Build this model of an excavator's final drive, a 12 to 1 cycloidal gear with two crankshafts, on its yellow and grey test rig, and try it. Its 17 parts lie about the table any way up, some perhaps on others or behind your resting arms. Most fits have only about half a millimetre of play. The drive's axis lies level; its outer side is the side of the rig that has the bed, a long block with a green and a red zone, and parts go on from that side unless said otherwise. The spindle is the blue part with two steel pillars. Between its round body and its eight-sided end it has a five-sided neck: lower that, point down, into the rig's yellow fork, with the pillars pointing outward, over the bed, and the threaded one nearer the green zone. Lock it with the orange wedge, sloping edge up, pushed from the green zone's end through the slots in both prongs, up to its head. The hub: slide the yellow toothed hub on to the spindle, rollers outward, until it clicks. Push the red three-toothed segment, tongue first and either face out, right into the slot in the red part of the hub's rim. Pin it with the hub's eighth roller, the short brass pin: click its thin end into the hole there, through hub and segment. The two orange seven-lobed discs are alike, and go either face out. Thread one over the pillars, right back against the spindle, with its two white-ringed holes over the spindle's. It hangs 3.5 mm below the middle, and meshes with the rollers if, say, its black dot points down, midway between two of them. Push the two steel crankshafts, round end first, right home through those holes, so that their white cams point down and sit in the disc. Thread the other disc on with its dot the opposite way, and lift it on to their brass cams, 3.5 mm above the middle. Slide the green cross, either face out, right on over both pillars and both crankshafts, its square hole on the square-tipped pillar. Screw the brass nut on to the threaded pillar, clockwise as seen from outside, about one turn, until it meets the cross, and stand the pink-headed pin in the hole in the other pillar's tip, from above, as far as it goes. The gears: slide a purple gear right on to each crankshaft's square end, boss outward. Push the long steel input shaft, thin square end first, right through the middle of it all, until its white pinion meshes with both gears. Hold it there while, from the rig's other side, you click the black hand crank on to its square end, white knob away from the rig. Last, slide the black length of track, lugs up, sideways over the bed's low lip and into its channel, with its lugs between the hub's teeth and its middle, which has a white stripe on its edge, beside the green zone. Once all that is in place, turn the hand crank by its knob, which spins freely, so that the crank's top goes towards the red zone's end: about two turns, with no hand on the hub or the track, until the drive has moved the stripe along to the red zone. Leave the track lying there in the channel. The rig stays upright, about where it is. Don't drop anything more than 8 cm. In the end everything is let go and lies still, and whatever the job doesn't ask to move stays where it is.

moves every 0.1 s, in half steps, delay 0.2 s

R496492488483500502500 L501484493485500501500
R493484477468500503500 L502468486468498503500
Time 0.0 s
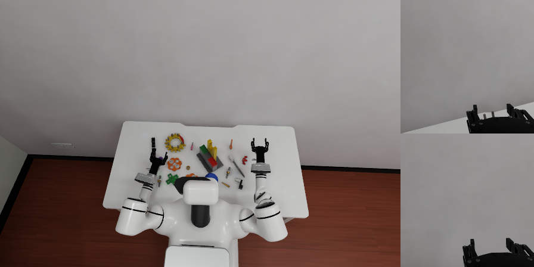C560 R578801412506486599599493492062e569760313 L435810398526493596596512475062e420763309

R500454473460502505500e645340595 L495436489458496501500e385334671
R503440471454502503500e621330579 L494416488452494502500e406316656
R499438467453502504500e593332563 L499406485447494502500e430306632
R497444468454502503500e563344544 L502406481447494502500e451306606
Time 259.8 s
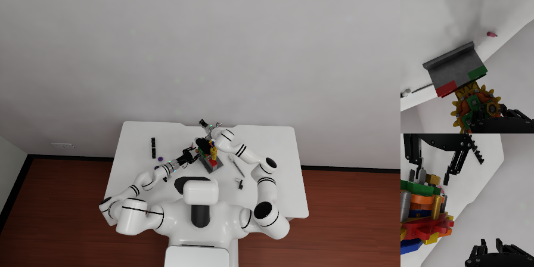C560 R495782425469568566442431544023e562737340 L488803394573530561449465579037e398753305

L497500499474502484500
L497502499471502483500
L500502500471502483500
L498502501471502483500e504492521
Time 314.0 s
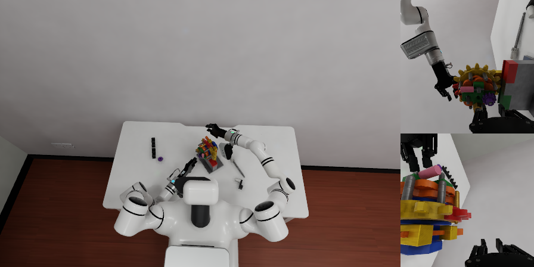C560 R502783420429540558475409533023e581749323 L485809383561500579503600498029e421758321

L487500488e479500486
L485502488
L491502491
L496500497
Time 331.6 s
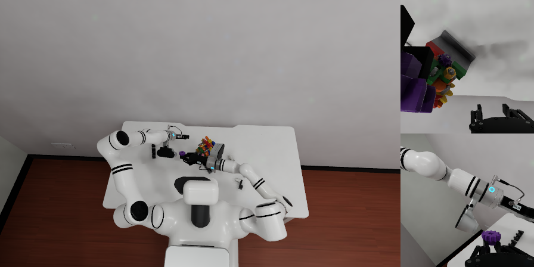C560 R468775373407519531537548580015e579761306 L470798415537580547408527527046e418690348

L497518513507496496500
L498518505
L497516508504498498500
L499514507505498497500
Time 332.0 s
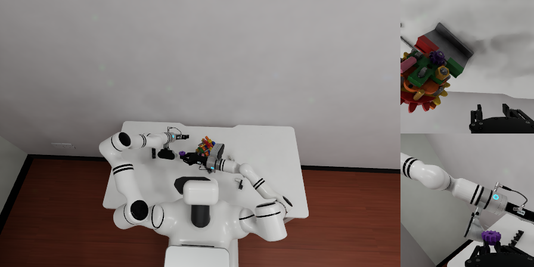C560 R468775373407519531537548580015e579761306 L469801418538577551408527527046e417694349

L496516506504498498500
L496514505
L498508501
L499504498
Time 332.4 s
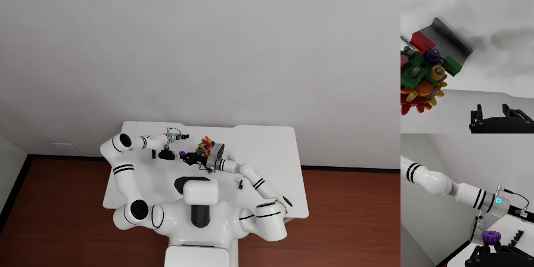C560 R468775373407519531537548580015e579761306 L469803420538575554408528527046e417697349

L499504498
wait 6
R504508503487510500490
R508518507474520502490
R512522510475522499490
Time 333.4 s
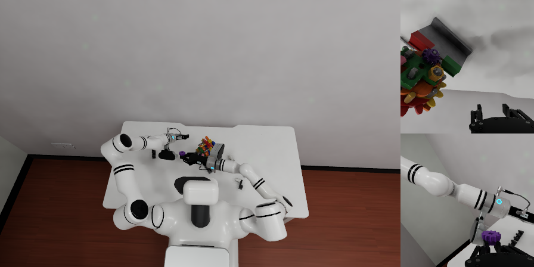C560 R468775373408520533539552576015e579760305 L469803420538575554408528527046e417698349

R513520512472522498490
R513518512476522497490
R510518511477522498490
R508520507475522499490
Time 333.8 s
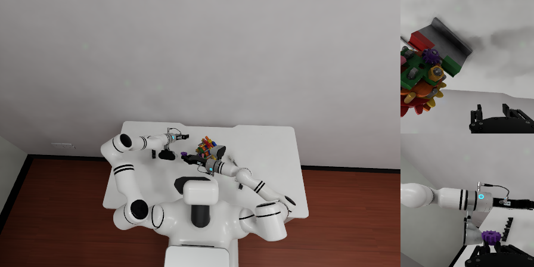C560 R470780375414528543550568555015e580760303 L469803420538575554408528527046e417698349

R508520507473524500490
R508520507471524501490
R506520508472524503490
R506520508475526504490e462514483
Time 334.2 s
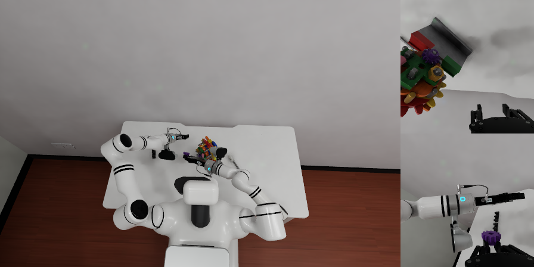C560 R472784377422538550557576531015e572766297 L469803420538575554408528527046e417698349

R507518505475528504490e467510488
R510518506477526503490
R508518507475526504490
R509520509476528506490
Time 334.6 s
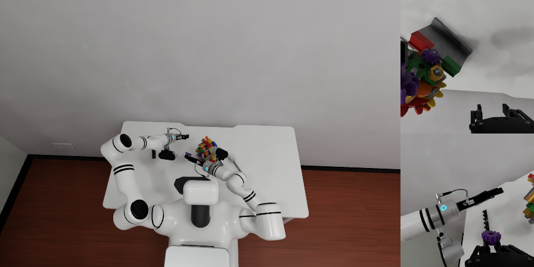C560 R474788379431546557558581504015e563769294 L469803420538575554408528527046e417698349

R506518508479530506490e488500513
R508520507479530504490e502496526
R512518510481528503490
R512518510481528503490
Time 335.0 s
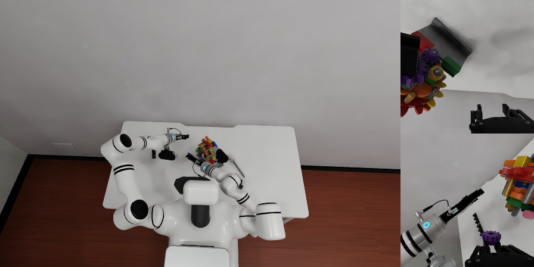C560 R476793380442554562551583476015e557770294 L469803420538575554408528527046e417698349

R508520507479528504490e499490546
R509518509481528503490e500488552
R513516512485524501490
R506510508491514500490
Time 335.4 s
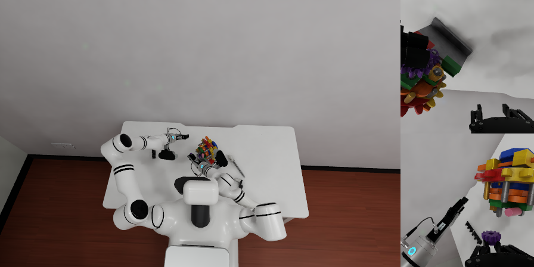C560 R478797382454561564539579453015e556768301 L469803420538575554408528527046e417698349

R505504506496506500490e510490529
R510502506497504499490e524486533
R515504508499504498490
R513506509497504499490
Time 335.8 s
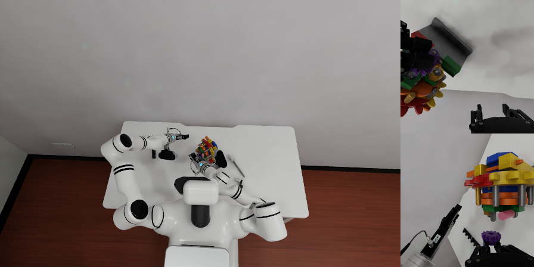C560 R480798383458564564535577447015e557766307 L469803420538575554408528527046e417698349

R513506507e523486527
R508504503e522486525
R505500502
hold
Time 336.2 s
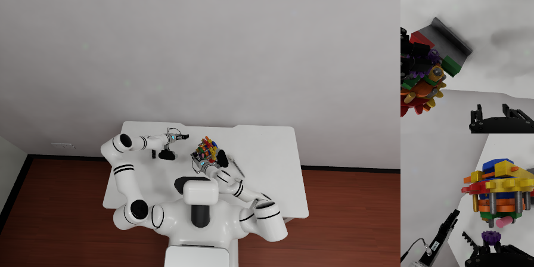C560 R482798384459565564534576445015e560765310 L469803420538575554408528527046e417698349

hold
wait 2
R504502503
R509502504499502498490
R507500505
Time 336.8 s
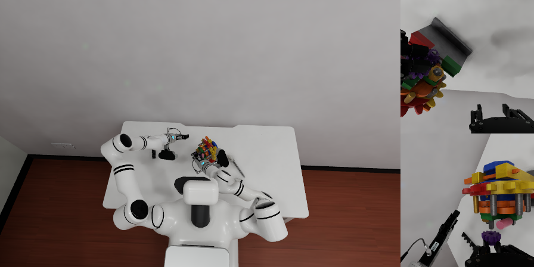C560 R482798384459565564534576445015e561764312 L469803420538575554408528527046e417698349

Re508492516
Re509492513
hold
hold
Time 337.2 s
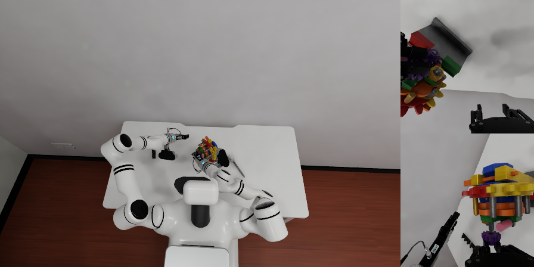C560 R483798385460565564534576445015e562763313 L469803420538575554408528527046e417698349

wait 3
R503500501
R505500502
R508500503
R506500504e525478528
R507498505e529474535
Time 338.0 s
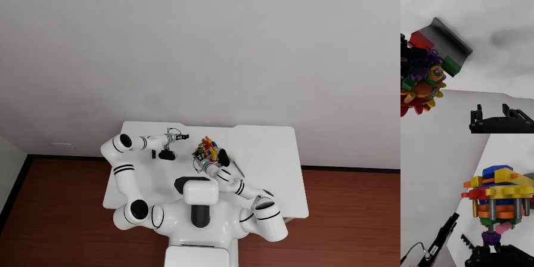C560 R484799385461566564535575444015e563762314 L469803420538575554408528527046e417698349

R509496509
R507498505
hold
hold
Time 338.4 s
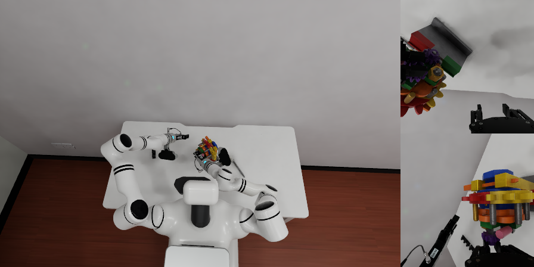C560 R485798386461565565535576444015e566759318 L469803420538575554408528527046e417698349

hold
R504500503497500499490
R507500505
R510500506496500497490
R512500505494500496490e510478529
R513500507495500496490e512474532
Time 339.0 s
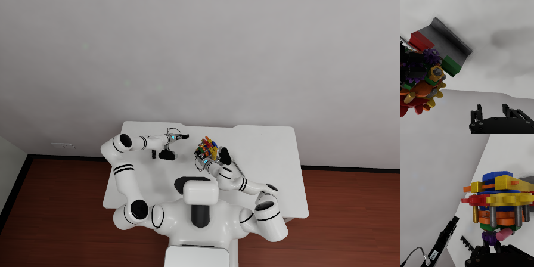C560 R486798387461567563535574443015e567758320 L469803420538575554408528527046e417698349

R514500511497500495490
R507500505
hold
hold
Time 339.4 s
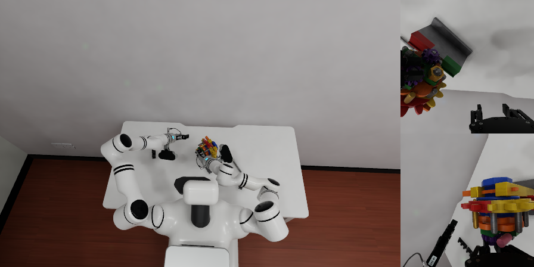C560 R488798388462570561536572441015e568755323 L469803420538575554408528527046e417698349

hold
R501500502500500500516
R501500502500500500516
R501500502500500500514
hold
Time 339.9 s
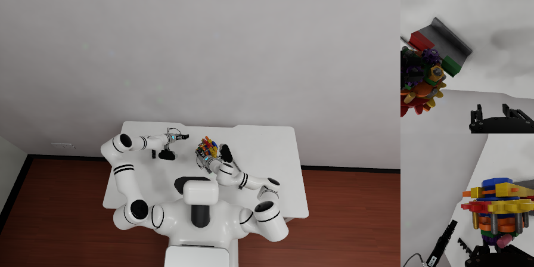C560 R488798388463570561536572440027e568755323 L469803420538575554408528527046e417698349

hold
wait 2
R499496494
R498492487
R501486484
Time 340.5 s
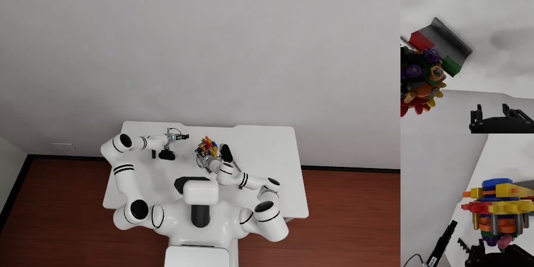C560 R488798388463570561537572441030e568755323 L469803420538575554408528527046e417698349

R503482480
R514470470
R524458463e514490506
R517474476e510490506
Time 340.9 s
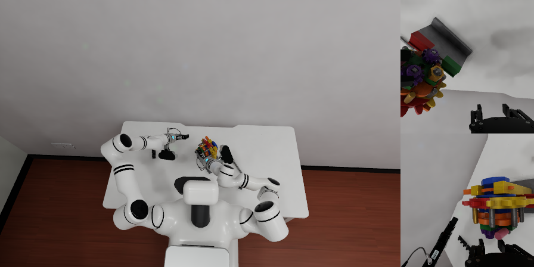C560 R489794383462570561537572441030e569754324 L469804420538575554408528527046e417698349

R506494495
hold
hold
hold
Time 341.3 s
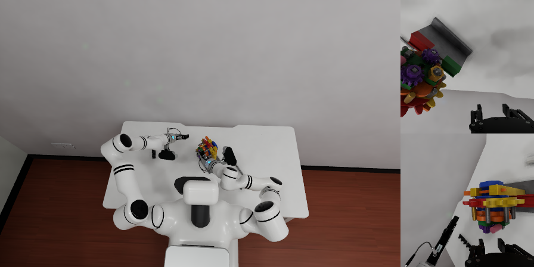C560 R491791381462570561537572441030e571752325 L469804420538575554408528527046e415699348

R509480500500492491487 L485500474508510498481
R516458501501484484487 L469502448513520495481
R515452503503484483491 L457506446511518495487
R519458502502482481500 L457502450512518494500
R521454501503480480500 L457506443511520495500
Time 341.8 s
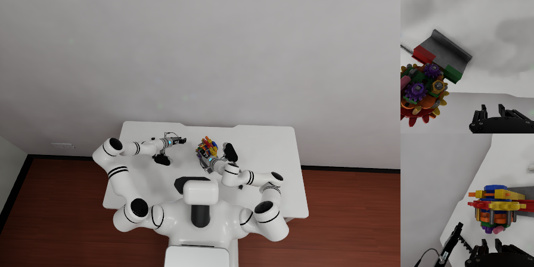C560 R494785381464573558547568444018e571747330 L466804412547570554412528540027e403705341

R513470503503488487500e498476519 L458514461504508498500
R510478502502490490500e495484512 L463516463501504497500
R517480498500486487500 L475500455511516495500
R527476504502482481500 L461508437509518491500
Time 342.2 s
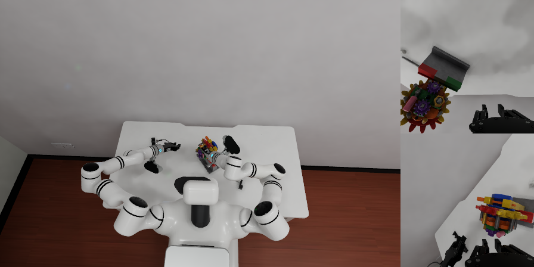C560 R497778381465576555560563451018e572739336 L460803404554565553419525553027e386722322

R528482506500484482500 L463516436503514489500
R531492504501484484500 L466508443506514490500
R538502503500480482500 L465504439509518491500
R537506506499482485500 L466504443507516492500
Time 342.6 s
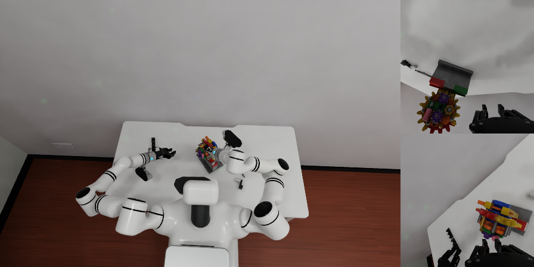C560 R502774381468580551573555460018e575733338 L453804392565558549429523566027e383735305

R539516507500484487500 L467504445509516491500
R545528504501482484500 L466502443512520492500e513528469
R545530504499484485500 L466504448508518494500
R543532505499484485500 L470502446510518493500
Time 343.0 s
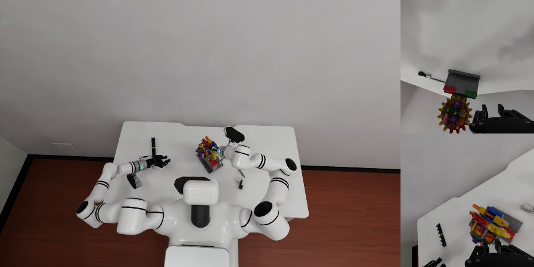C560 R510778382471583547585546472018e581731336 L445805380574551543441520578027e384741296

R546536506499480485500e527508477 L466500443512520492500
R545532504498482487500e523510479 L466502448510518493500
R549536504497482486500 L484498477504510495500
R555542506497476481500 L499496498
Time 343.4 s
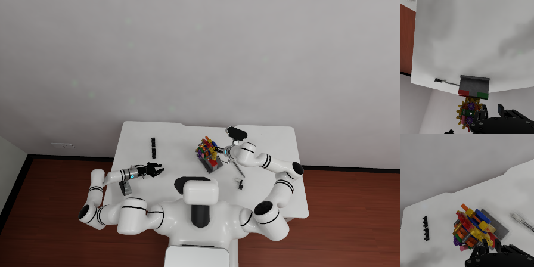C560 R519784383473586543592536485018e587731332 L438807368582545536454515587027e386743295

R540530504498486487500 L503494505
R540530504499486489500
R549540504497474486500
R542532503496484488500
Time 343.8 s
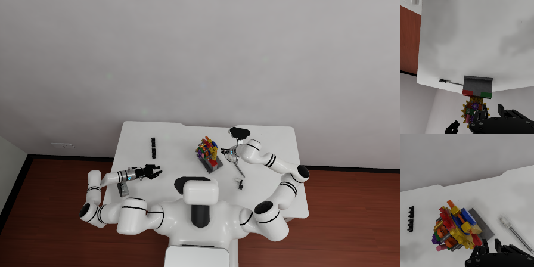C560 R527791385476589539597525500018e591730329 L438806367583545535455516588027e386743296

R535536502497486490500
R537550501497476486500
R535544502496482488500
R524544503498484492500
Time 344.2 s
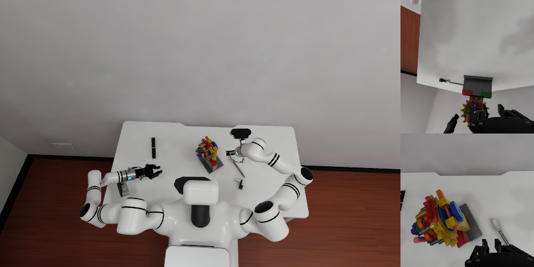C560 R536800385480592533598515515018e594730326 L438806368583544535455516588027e386743296

R526558502497480490500
R526560498496480488500
R519560502497482490500
R517566503497480490500e483530497
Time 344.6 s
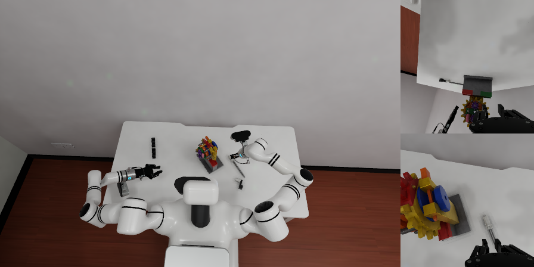C560 R541809386483594529596509527018e594732325 L438806368583544535455516588027e386743296

R515566499495480491500e481530498
R505544497497488495500
R504536500498492496500
R505536502498490496500
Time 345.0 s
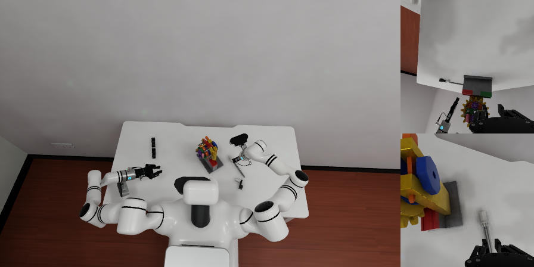C560 R545822386486596525591503541018e591736325 L438806368583544535455516588027e386743296

R506534499497490495500
R502526499498492496500
R500520500499494498500
R502518499499494498500
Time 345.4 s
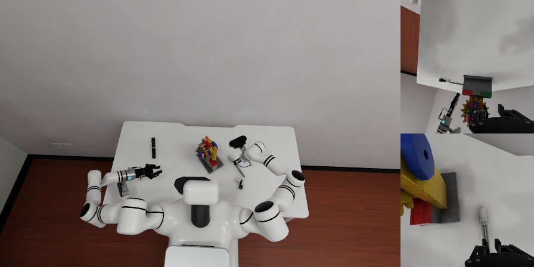C560 R547829386487597523588500547018e589738326 L438806368583544535455516588027e386743296

R500516500499494498500
R500514500499496498500
R500514500499496498500
R500514500499494498500
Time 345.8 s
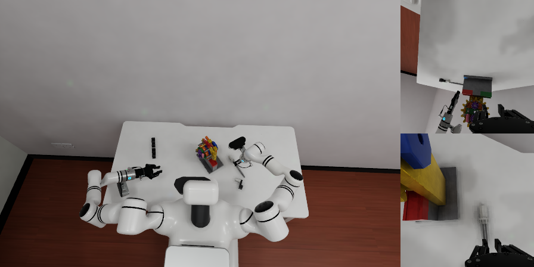C560 R548832386488597522587499550018e587739326 L438806368583544535455516588027e386743296

R497510499
R497504499
hold
hold
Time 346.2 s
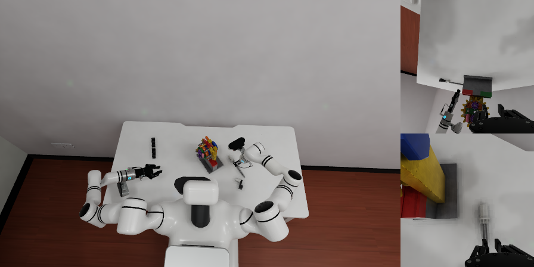C560 R548834387489597521585499552018e586740327 L438806368583544535455516588027e386743296

hold
R496516502
R494530505
R493524504
R494520505
